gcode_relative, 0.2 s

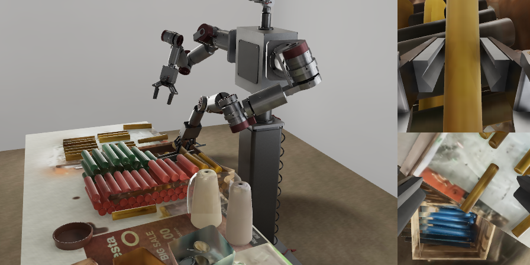R 310 -473 256, 31 2 -95, 63 -76 19, 82. L 302 -137 104, 10 -56 -82, -99 -8 -7, 33. Camera 894 1739 911, -32 -88 -34, -94 34 0

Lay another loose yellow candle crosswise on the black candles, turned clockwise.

T2 G91 G1 X0.9 Y-0.2 Z-12.2 A0.0 B0.0 C0.0 S22.2
